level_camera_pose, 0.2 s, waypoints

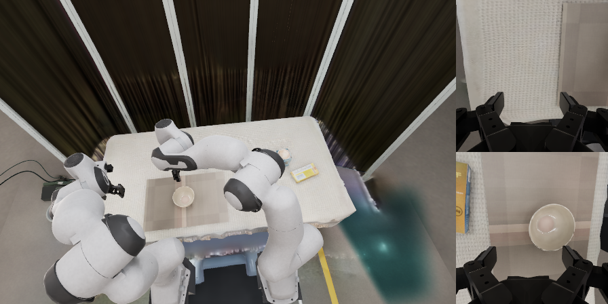R -275 1079 574, 2 98 -17, 11 -18 -98, 85. L -562 1048 441, 1 100 0, 99 -1 11, 72. Camera 1256, -2 84 54, 100 3 0
R431770393502598483511482402085 L360762360501600500599499511072

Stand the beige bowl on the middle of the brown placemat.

done
